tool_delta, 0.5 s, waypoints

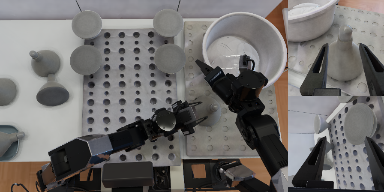R 182 639 222, -47 45 76, 52 84 -18, 56. L 192 710 95, 90 25 36, 37 1 -93, 46. Camera 868, 1 98 20, 100 -1 0

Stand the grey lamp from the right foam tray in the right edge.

R500500500500500500501 L498505552499499500501
